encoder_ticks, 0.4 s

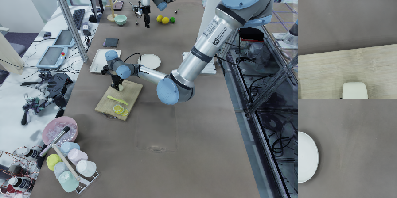R joints 49 -74 105 -70 137 48, 449 -267 174, -9 34 -93, 23 -90 -36, 87. L joints -51 -128 -67 -109 -124 -24, 638 321 37, 0 0 -100, -43 -90 0, 34. Camera 380 1120 1014, 3 -58 -81, -100 -4 0
2605,1202,3245,1254,3608,2598,87,1466,592,1287,810,640,1775,34

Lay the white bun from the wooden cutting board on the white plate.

2605,1202,3245,1254,3608,2598,88,1460,595,1266,831,636,1781,29
